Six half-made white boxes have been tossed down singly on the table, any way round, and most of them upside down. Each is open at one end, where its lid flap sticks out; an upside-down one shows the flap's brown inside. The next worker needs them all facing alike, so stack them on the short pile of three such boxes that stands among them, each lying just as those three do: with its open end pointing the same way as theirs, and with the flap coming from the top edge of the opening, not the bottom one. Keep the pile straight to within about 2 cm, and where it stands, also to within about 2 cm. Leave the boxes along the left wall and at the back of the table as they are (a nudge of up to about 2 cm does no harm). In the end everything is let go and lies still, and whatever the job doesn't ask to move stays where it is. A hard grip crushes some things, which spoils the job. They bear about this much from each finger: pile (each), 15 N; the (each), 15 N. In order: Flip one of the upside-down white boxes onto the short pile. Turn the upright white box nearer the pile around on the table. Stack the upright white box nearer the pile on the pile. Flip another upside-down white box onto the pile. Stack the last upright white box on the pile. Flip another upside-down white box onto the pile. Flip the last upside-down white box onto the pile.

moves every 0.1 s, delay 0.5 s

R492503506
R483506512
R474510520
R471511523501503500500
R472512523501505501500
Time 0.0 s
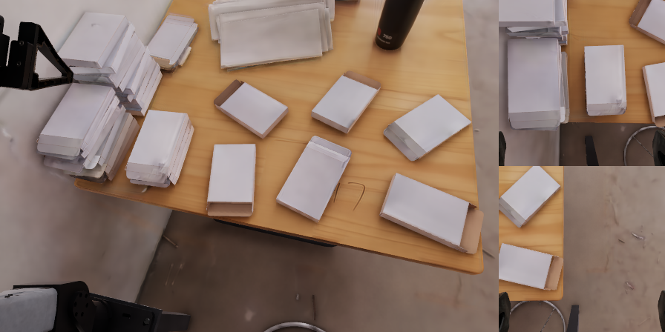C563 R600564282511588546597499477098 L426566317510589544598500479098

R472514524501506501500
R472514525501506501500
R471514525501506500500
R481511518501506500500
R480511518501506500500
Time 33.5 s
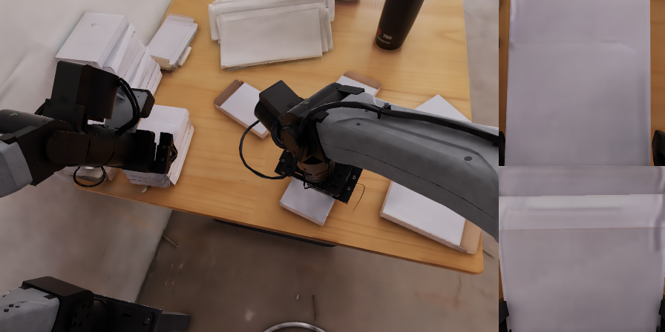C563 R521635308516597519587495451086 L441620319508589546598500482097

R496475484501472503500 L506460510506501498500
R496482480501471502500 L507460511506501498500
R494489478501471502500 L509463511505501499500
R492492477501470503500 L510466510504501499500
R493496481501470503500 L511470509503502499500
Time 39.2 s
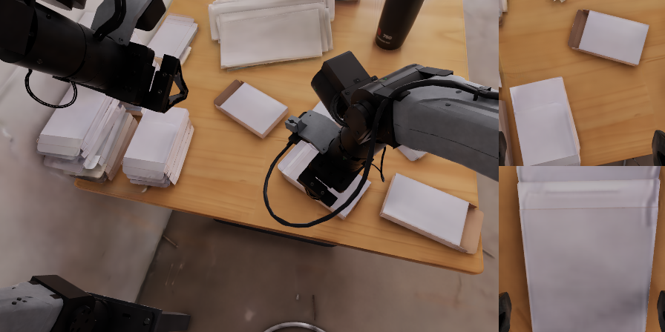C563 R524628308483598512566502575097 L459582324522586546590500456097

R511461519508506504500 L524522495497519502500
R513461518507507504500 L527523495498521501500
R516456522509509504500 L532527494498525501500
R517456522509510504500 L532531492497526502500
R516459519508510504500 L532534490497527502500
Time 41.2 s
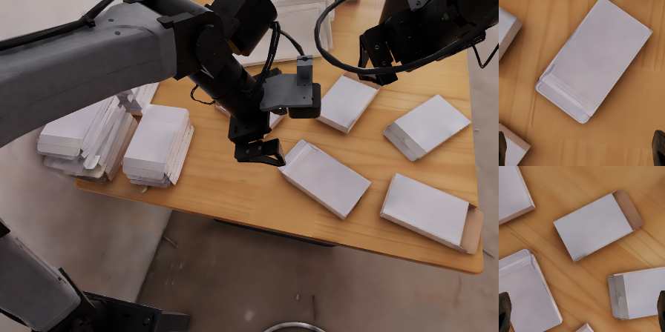C563 R544585332480588542591501542097 L505608316548588495490500401097

R505496505501502498500 L518523495499526498500
R505497504 L516523496499524497500
R505498504 L511518496499517497500
R504498504 L509517497499511498500
R504498504 L507517497498507499500
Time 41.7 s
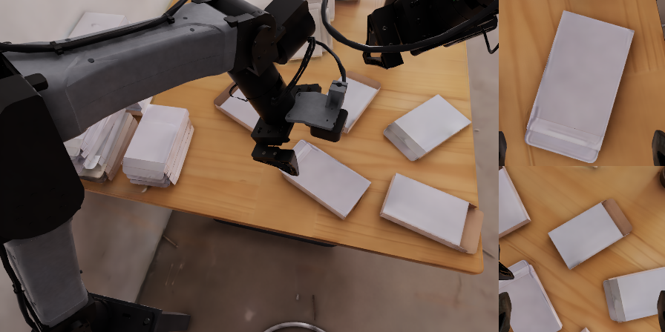C563 R546581335480587545593502537097 L515616314542588478454499411097

R504498503 L506517497497505499500
R504498503 L504519496497504500500
R503498502 L504519497497502500500
R502500501 L503518496496501501500
L502521496496501501500
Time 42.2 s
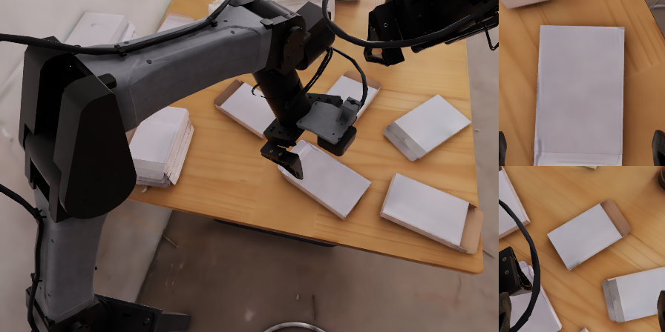C563 R546581336481587545593502537097 L519620313539588471437502422097

L501524497496501501500
L500522496496501501500
L498522494495500502500
L497521494494500503500
L497520494494500503500
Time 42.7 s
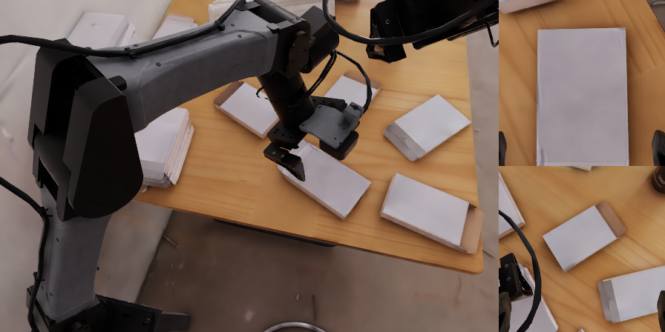C563 R547580336483587546593500536097 L520622313538588470435503424097

L497519494494500503500
L498518494495500502500
L497515495496500502500
L498509496497500501500
L500504499
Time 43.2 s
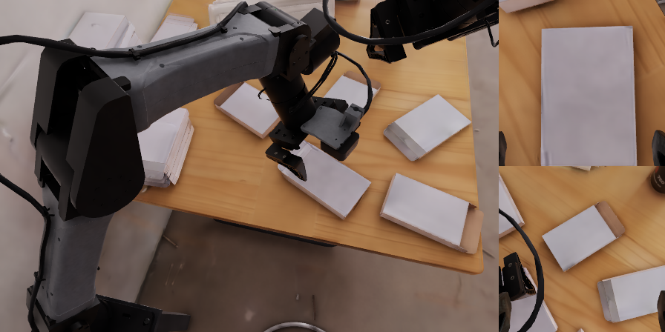C563 R547580336483587546593500536097 L521623314539587471435504424097

hold
hold
hold
hold
hold
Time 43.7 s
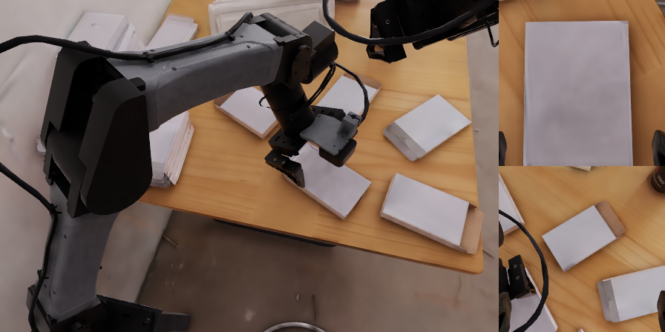C563 R547580336483587546593500536097 L520627312537587467434500424097

L497502503
L496502506
L496502506500501500500
L498503504
L499503505
L499503505
L499505505
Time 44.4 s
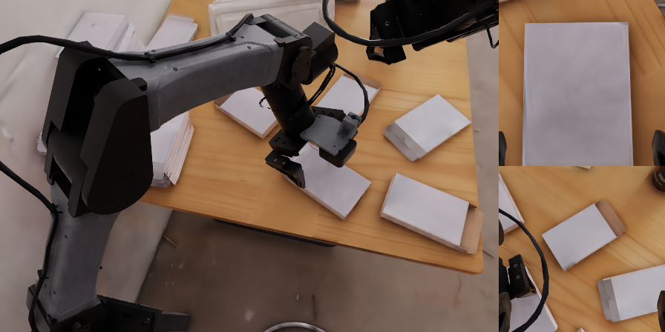C563 R547581336483587546593500536097 L520627312537587467434499425097

L497504504
L497502503
L497500504
L498500504
L498500504
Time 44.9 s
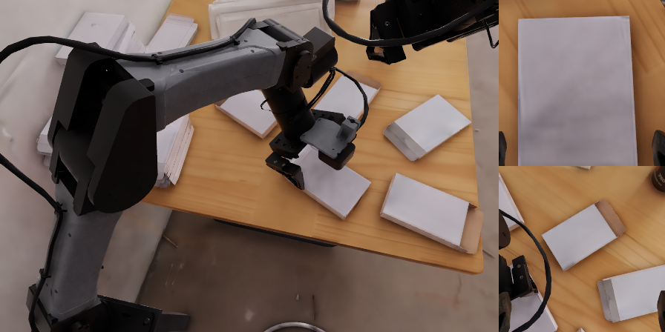C563 R547581336483587546593500536097 L520630312537587466433500426097

L498500504
L498499504
L498499504
L499499503
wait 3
L500501500
L500504500
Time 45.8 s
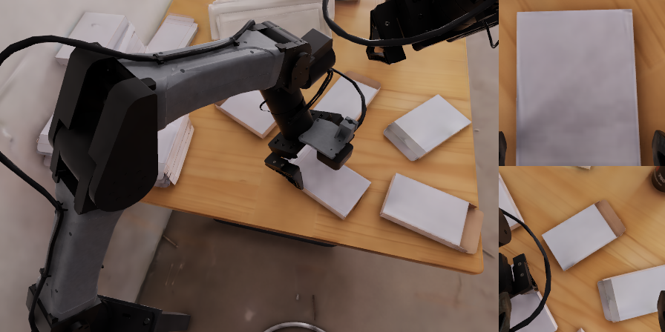C563 R547581336483587546593500536097 L520631313537587466433499425097

L500506500
L499509499
L498510498
L498510498
L498510498
L499510498
L498507498
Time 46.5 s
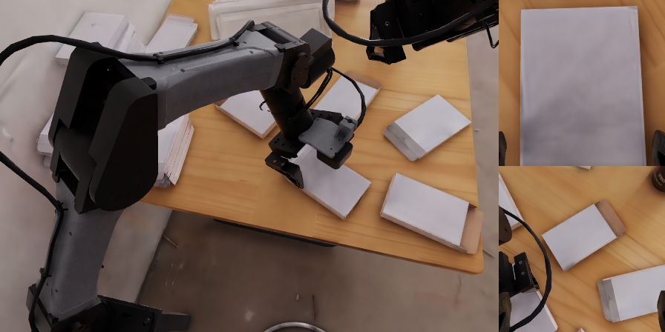C563 R547581336483587546593500536097 L520631313538587467433501425097

L498505498
L499503498
L499503498
L499503498
L498503498
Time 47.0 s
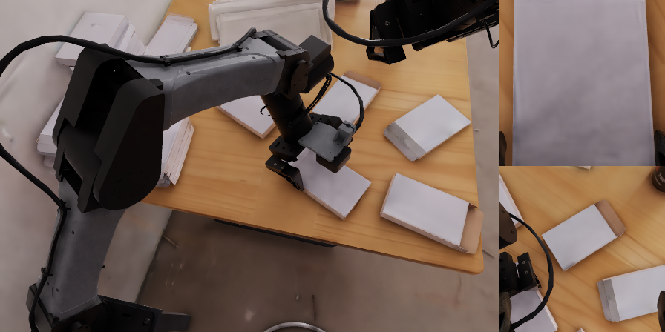C563 R547581336483587546593500536097 L520634313538587467433500425097

L499502499
hold
hold
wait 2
L500499500500500500495
L500499500500500500495
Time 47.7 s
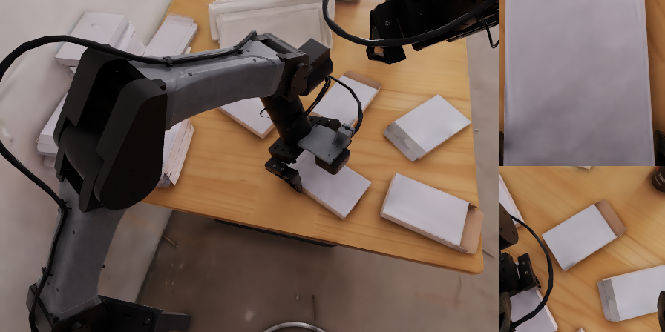C563 R547581336483587546593500536097 L520635313537587466433500425097

L500499500500500500495
L500499500500500500495
L500499500500500500495
L500499500500500500495
L500500500500500500495
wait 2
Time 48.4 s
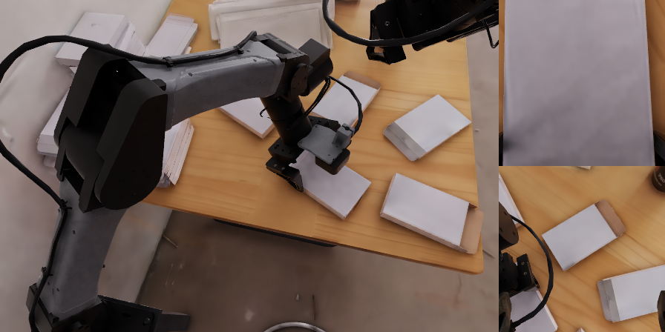C563 R547581336483587546593500536097 L520635313537587466433499425091

hold
L500490500
R499499500 L500480500
L496471502501497499500
L495463507503493498500
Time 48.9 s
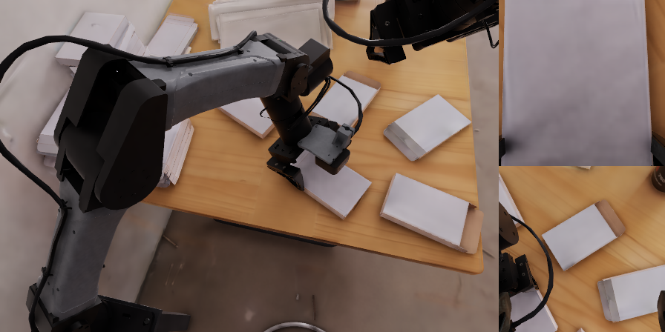C563 R547581336483587546593500536097 L520635313537587466433499425086

L487458508504486497500
L481453508504479497500
L476456508503475498500
L474462507502473499500
L472468506501472500500
L470470505501471501500
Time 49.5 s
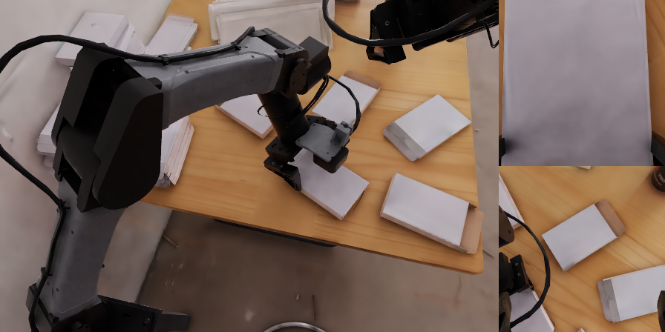C563 R547581336483587546594500535097 L517633312536587465435496424086

L470470506501470501500
L469471507501470501500
R493504502 L469473508501470500500
R487509504500499500500 L468475508501470500500
R478518506500497500500 L468477507501471501500
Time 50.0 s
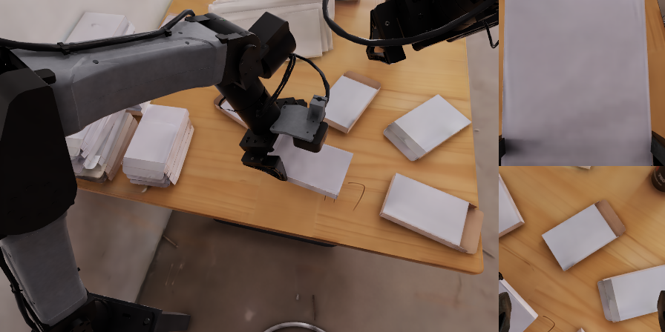C563 R547581336483587546594500535097 L507621314546586479460499408086

R467528506499495500500 L469478507501472501500
R469531503497495499500 L476482506502478500500
R469536504495494499500 L476484506502478500500
R469541507495494498500 L474485506502478500500
R471544506494494498500 L476486506503480500500
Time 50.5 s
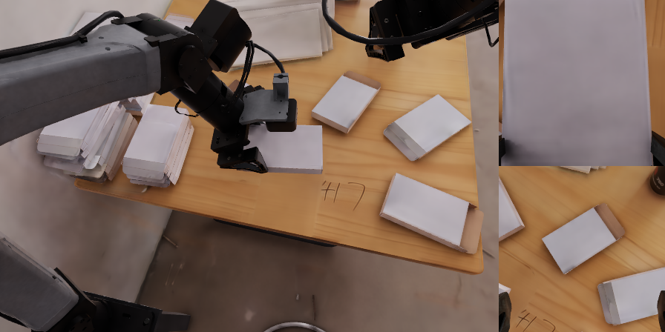C563 R546580338482586548594500535097 L495613315550587495494498400086

R468547505494493497500 L474485507503479500500
R466546505495493498500 L471486507503477500500
R473541504495494498500 L475488506503480500500
R471544502494493497500 L473488507503478500500
R469546504494492497500 L469489507503476501500
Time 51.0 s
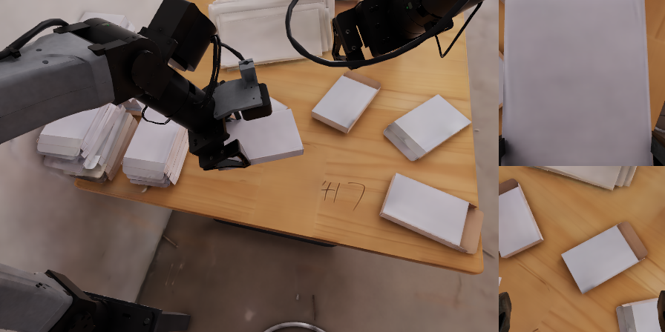C563 R533586340477584549590500543097 L485609316549587509522497403086

R463547506495490497500 L463490507503472501500
R461545507496489498500 L461490508503471500500
R462537508499489498500 L461493508503470500500
R463532507500488499500 L460495508503470501500
R464531506499487499500 L461497507503470501500
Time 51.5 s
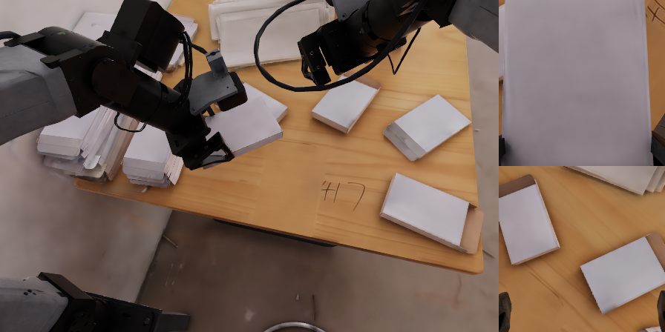C563 R524593342474585547588500548097 L477607317545587518542497409086

R466532505498487499500 L461497508503470501500
R468533504498487499500 L462498508503470501500
R470534502498487499500 L463499507503469501500
R472533500498486499500 L466500506503469501500
R473533500499486499500 L467501506504469501500
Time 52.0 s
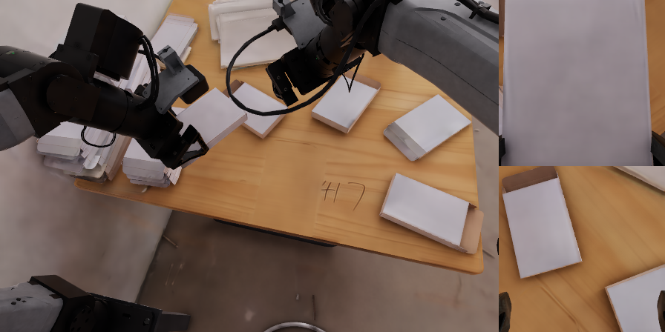C563 R511605345472586542583500556097 L463606318536588532570497428086

R475532500499486500500 L470502506504472501500
R477531500499487500500 L472503505504475501500
R482526499498490500500 L479499504504481501500
R484525498498492499500 L483500503504486501500
R485525497498493499500 L485500503504490501500
